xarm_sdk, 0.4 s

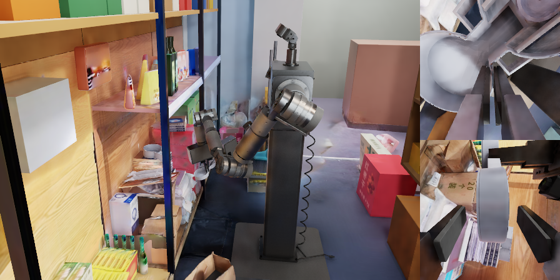R 362 -78 380, 73 62 -28, 19 21 96, 47. L 381 5 369, -12 -21 -97, -85 -48 21, 3. Camera 132 1705 1155, 13 -93 -34, -99 -14 0
right.set_servo_cartesian([361.5, -77.8, 380.3, 106.3, 2.4, 130.8])
right.set_gripper_position(496)
left.set_servo_cartesian([380.7, 5.4, 368.8, 167.7, -6.9, -59.0])
left.set_gripper_position(29)

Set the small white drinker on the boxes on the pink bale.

right.set_servo_cartesian([362.2, -77.1, 380.0, 106.2, 2.6, 130.9])
right.set_gripper_position(417)
left.set_servo_cartesian([380.5, 5.4, 368.6, 167.7, -6.9, -59.0])
left.set_gripper_position(0)
